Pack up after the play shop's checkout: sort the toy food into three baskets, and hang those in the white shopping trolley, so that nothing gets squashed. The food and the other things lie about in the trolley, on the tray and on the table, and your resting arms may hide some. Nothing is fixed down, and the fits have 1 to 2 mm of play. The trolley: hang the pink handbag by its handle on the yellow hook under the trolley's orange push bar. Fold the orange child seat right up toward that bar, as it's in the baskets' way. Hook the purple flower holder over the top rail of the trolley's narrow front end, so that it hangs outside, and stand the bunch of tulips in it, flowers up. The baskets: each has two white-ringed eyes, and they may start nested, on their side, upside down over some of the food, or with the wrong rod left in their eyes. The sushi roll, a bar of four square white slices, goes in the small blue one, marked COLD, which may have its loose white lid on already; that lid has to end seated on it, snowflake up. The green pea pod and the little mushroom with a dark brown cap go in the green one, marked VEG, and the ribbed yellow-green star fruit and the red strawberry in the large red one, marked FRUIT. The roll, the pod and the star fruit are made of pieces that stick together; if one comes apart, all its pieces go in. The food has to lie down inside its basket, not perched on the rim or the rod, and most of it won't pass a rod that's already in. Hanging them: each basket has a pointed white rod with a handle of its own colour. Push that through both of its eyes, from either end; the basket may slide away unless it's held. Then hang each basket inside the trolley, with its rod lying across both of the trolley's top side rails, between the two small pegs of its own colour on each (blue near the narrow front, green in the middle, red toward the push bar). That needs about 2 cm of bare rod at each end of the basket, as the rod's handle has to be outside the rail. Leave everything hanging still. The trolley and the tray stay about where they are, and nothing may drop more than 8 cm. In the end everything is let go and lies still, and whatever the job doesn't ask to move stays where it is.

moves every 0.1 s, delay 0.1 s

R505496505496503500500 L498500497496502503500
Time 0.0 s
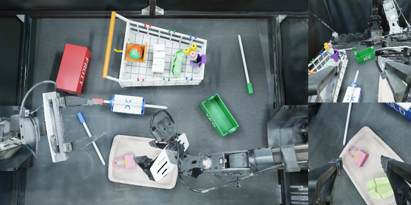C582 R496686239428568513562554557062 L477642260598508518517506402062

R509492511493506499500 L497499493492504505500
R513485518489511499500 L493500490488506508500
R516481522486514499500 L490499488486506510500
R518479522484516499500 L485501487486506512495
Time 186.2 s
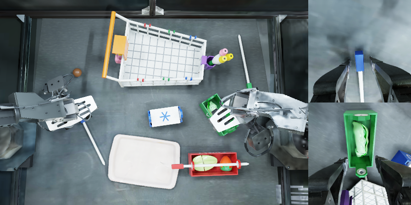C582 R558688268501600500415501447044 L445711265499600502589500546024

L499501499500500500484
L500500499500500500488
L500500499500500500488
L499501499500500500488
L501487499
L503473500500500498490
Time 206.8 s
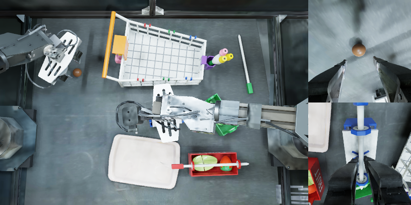C582 R514688265501600500488500599006 L441698303500600501550499587044

hold
hold
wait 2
R500491502500495500494
R501481504500491500494
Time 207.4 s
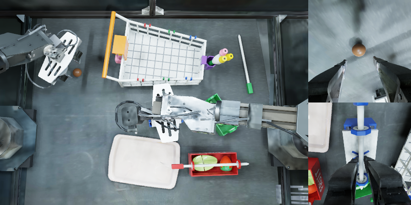C582 R514687265500600500488500599006 L441698303500600501550499587044

R503469508500485500494
R505462511500481500494
R508460518501479500494
R509459522501480500494
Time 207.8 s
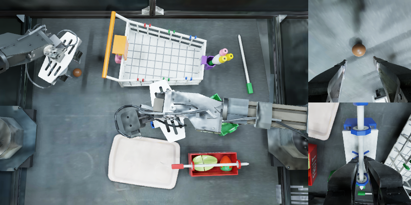C582 R515676266500600500466500594006 L441698303500600501550499587044

R511462528501480499494
R513465530500479499494
R515468534500479499494
R515471536500480499494
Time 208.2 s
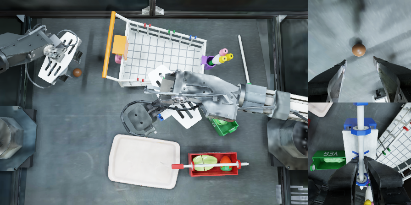C582 R517664273500600501444500583006 L441698303500600501550499587044

R516475537500480499494
R517479537500481499494
R513487527500487499494
R513490528500487499494
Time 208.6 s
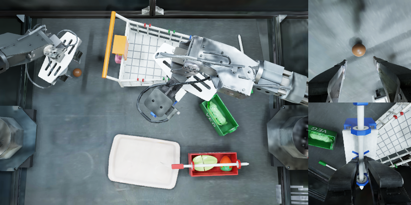C582 R523654286500600501423500563006 L441698303500600501550499587044

R514492532500483499494
R513494527500488499494
R514502532500489499494
R513508535500484498494
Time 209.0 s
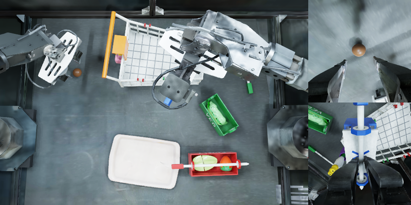C582 R527650295500600501412500548006 L441698303500600501550499587044

R511509529499487498494
R512516526499490498494
R510524521498489497494
R510527517497489496494
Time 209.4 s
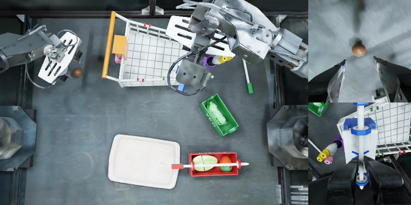C582 R530651303499600502405498532006 L441698303500600501550499587044

R511527514497492496494
R509527511498492496494
R507526508498492497494
R505524505498493497494
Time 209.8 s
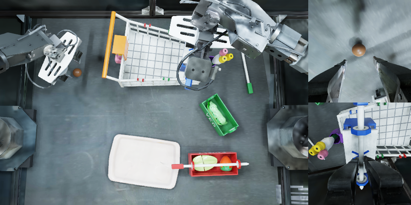C582 R532656307499600502402499519006 L441698303500600501550499587044

R506522505498494497494
R506518504498497497494
R505518503
R505519502499500498494
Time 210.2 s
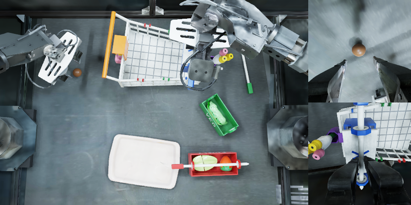C582 R532659308499600502401498513006 L441698303500600501550499587044

R504520502
R505517502
R506512502
R506510501499500497494
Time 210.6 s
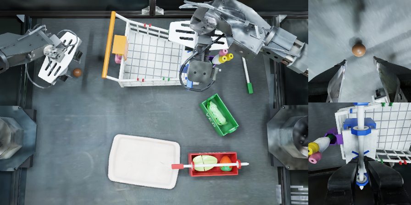C582 R531662308498600503401498513006 L441698303500600501550499587044

R506510502499500497494
R505509501498500497494
R506509501498500497494
R505508501
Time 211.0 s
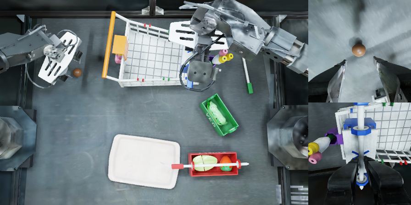C582 R532662308498600503401498513006 L441698303500600501550499587044

R503507501
R501505501
R501504501
R500502500
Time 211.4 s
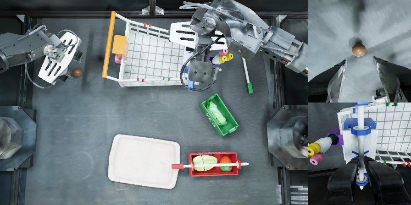C582 R533664309500600502401500513006 L441698303500600501550499587044

hold
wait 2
R499507500
R499512500499500500494
R499519499
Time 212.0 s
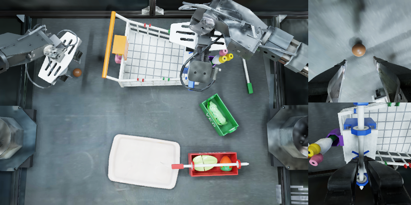C582 R533665309501600501401501513006 L441698303500600501550499587044

R499522500
R499525499
R498526498
R498523498
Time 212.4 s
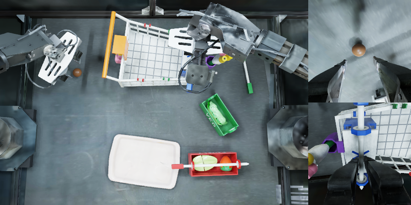C582 R533673308501600500401501513006 L441698303500600501550499587044

R499519498
R499515498
R499513498
R499512499
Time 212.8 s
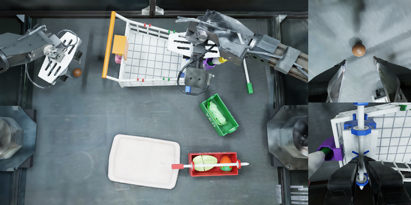C582 R533679308501600500401501513006 L441698303500600501550499587044

R499512498
R499509499
R499507498
R499505498
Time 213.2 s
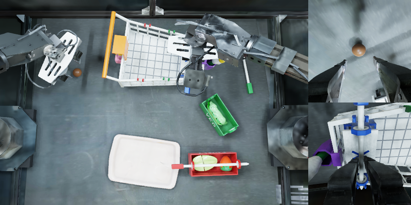C582 R533683308501600500401501513006 L441698303500600501550499587044

R499505498
R500502500501499500518
R501500502501500500518
R501500501501500500514
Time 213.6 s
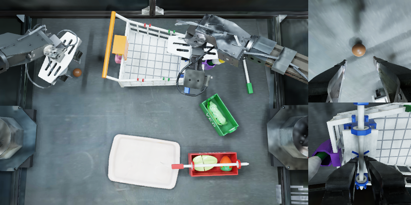C582 R532683309500600501401500513016 L441698303500600501550499587044

hold
R498485499501500501500
R496470498501499502500
R495464499
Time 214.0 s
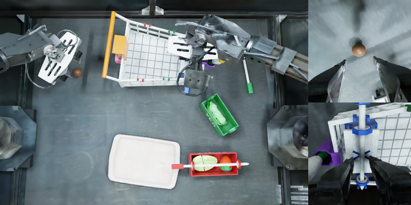C582 R533682309501600500401501513023 L441698303500600501550499587044

R495464499502499503500
R498464495501504503500
R501461491501508503500
R508467480501512502500
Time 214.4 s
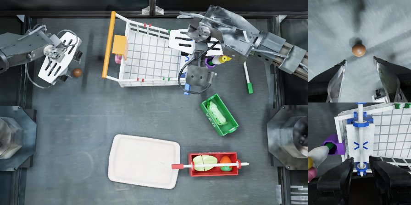C582 R533672308501600500401501515023 L441698303500600501550499587044

R514475470500513501500
R517483466500512501500
R519492464500512500500
R519497463500513501500
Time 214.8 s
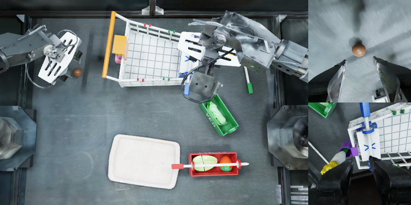C582 R538665299500600501405500532023 L441698303500600501550499587044

R520500462500513501500
R513499474500508501500
R512503474500508501500
R515507470500511501500
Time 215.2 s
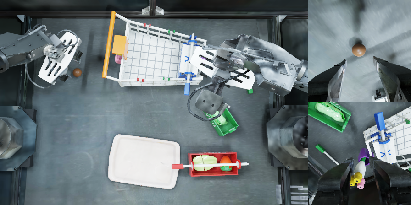C582 R545664289500600501411500545023 L441698303500600501550499587044

R518509464500513501500
R512506473500508501500
R513508474500509500500
R517512471500511500500
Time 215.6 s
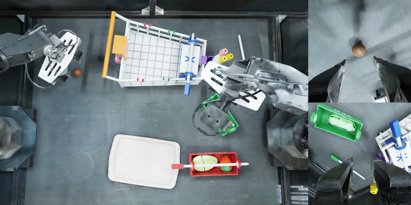C582 R551667279499600501418499557023 L441698303500600501550499587044

R519514466500513500500
R512510477500508500500
R512512477500508500500
R515516473500511500500
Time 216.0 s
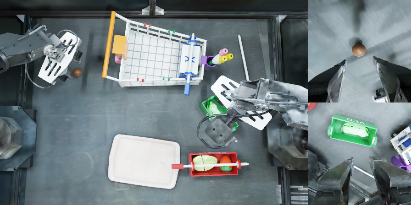C582 R556670270500600501426499567023 L441698303500600501550499587044

R517518467500512500500
R512514476500508500500
R510515482500507500500
R509517484499508500500
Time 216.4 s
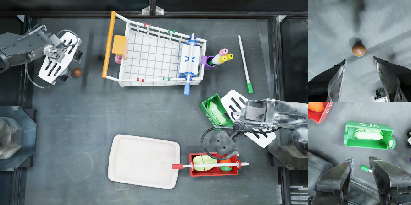C582 R561675261499600501437499577023 L441698303500600501550499587044

R508518484499507500500
R507516486500506500500
R506513488500505499500
R503509492500503499500
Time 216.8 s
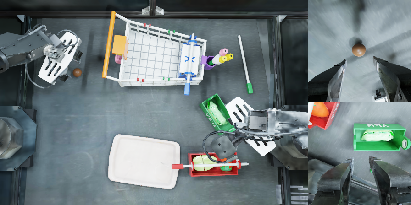C582 R565680256499600500444500583023 L441698303500600501550499587044

R501509496
R500510497
R500511498
R501512498500501499500
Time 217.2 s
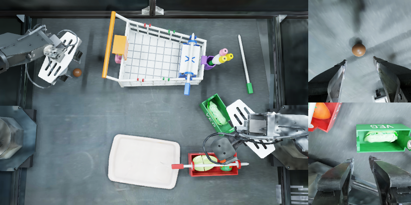C582 R565683255499600500446499584023 L441698303500600501550499587044

R501512498
R501511498
R500508498
R500505498
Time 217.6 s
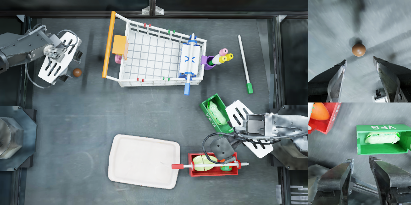C582 R565685255499600500446499584023 L441698303500600501550499587044

R500504498
R500504498
R500503499
hold
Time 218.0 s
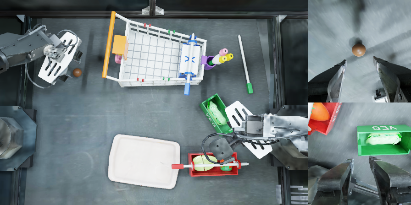C582 R565686255500600500447500585023 L441698303500600501550499587044

hold
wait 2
R500512499
R501525498499501499500
R501527499
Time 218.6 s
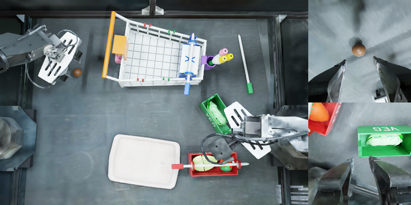C582 R565689255500600500447500585023 L441698303500600501550499587044

R501522499
R500515500
R500510500
R501507500
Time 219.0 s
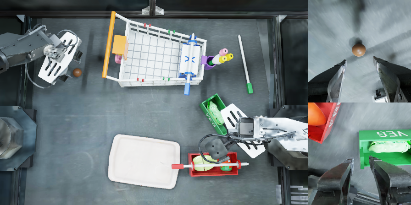C582 R565696254501600500447501585023 L441698303500600501550499587044

R501504500
R500501501500500501476
R499499501501500501476
R500498501501500501489
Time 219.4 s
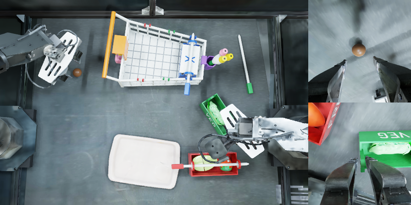C582 R566697254501600500447501585008 L441698303500600501550499587044

R500498501500500501495
R500499501500500501495
R499499501500500501495
R498485501
R497471501
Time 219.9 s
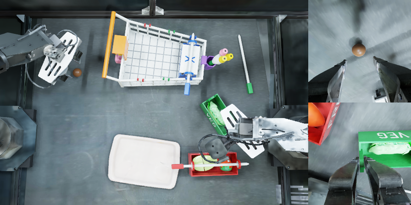C582 R566697254501600500447501585005 L441698303500600501550499587044

R496467501
R497470501
R497481501
R496489501
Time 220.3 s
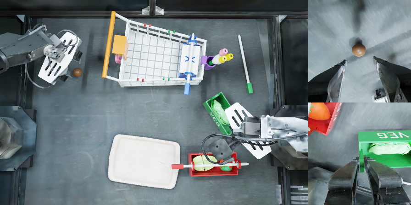C582 R567689254502600500447501585005 L441698303500600501550499587044

R495494501
R494495501
R495497501
R498498501
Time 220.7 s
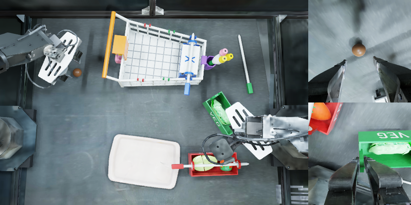C582 R566687254501600500447500585005 L441698303500600501550499587044

hold
hold
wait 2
R495501498500496499495 L500510500
R492502497500491498495 L501519500
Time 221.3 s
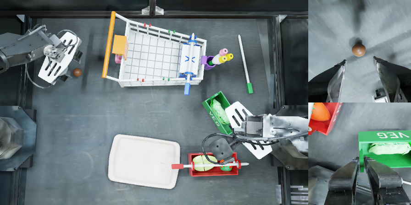C582 R565686255500600500446500584005 L441698303500600501550499587044

R485502494500485498495 L500525499
R481500491499481499495 L499525500
R478499490499478499495 L499520500
R478499491499478499495 L499515499
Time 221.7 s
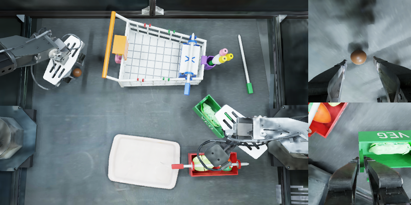C582 R560686254501600499432501573005 L441706303501600501550499587044

R477499493500480499495 L499510499
R477499495500481499495 L498508499
R470500499500482499495 L499505499
R464500503500482499495 L498504499
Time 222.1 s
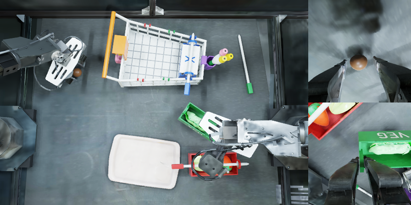C582 R551685252502600499416502554005 L441709303501600501550499587044

R473501503500487500495 L498503499
R472501505500487500495 L498502499500500501477
R466501508500484500495 L499502499500500501477
R471501507500487500495 L498502499500500501487
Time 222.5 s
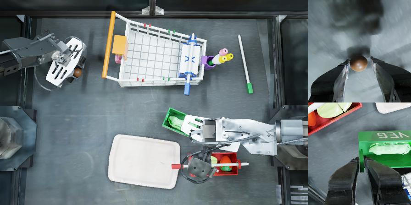C582 R540686253502600499407503536005 L441709303501600501550499587030

R471501508500490499495 L499501499499500500495
R467502509500490499495 L499501499499500500495
R475501507500493500495 L499501499499500500495
R474501509500495500495 L499501499500500500505
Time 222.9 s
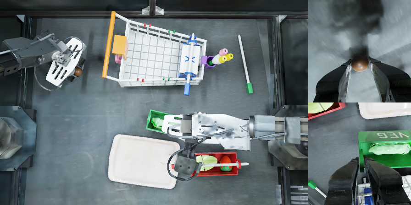C582 R529686256503600499403503522005 L441709303501600501550499587026

R468502511501496500495
R463503513501496500495
R476501509501497500495
R478502509500497500495 L503488502
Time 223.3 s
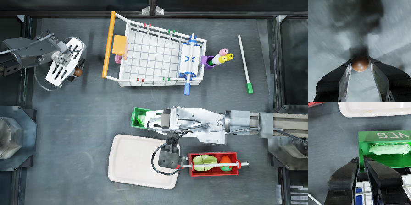C582 R518688260503600500402503517005 L441709303501600501550499587026

R473505509500496501495 L505476505502500498500
R481517507500498500495 L504470504502500498500
R492526503 L504466504502500498500
R499523500 L503472502
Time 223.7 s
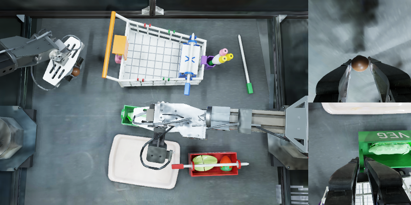C582 R511692263504600500401504514005 L440705302499600500550500587026

R502519500 L503477502501500499500
R504513500 L503484504
R505510500 L505488505
R505508500 L506490505502500497500
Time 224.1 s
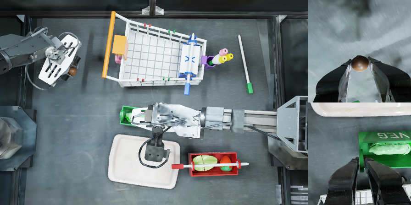C582 R509697263502600500401502514005 L439700301498600498550502587026

R506507500 L506491506502500497500
R503501499500499499519 L506491506503500498500
R500496497500498501519 L505491506503500498500
R500496497500499501514 L504493504
